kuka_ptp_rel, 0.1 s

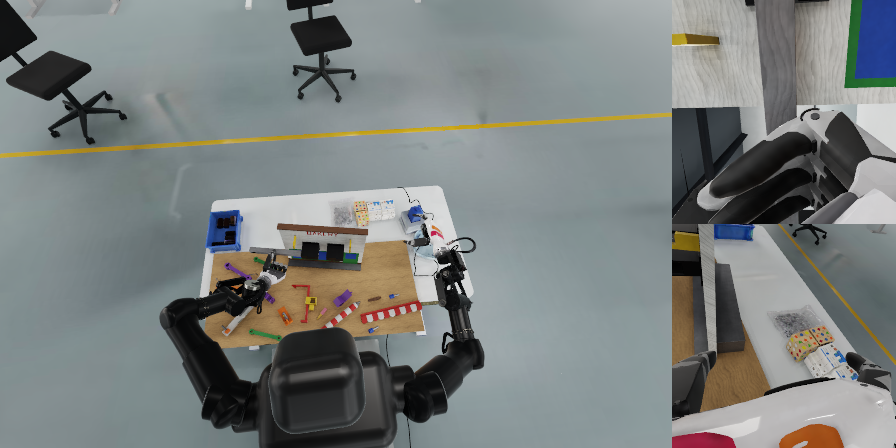R joints 27 -35 77 70 -79 12 -14, 557 -317 291, 45 76 -48, 89 -36 26, 100, tips -27 87 190, -29 199 197, -32 130 140, -50 131 137, -69 135 136. L joints -73 33 19 -88 -109 2 -22, 509 211 192, 99 -9 6, 7 4 -100, 20, tips 24 126 189, 26 168 194, 33 132 138, 50 134 137, 68 137 134. Camera 8 -25 1314, 49 -1 -87, -2 -100 0

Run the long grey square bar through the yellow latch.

L: PTP_REL {A1 0.03, A2 0.57, A3 0.16, A4 0.20, A5 0.24, A6 0.04, A7 0.70}
L: GRIP(0.0)
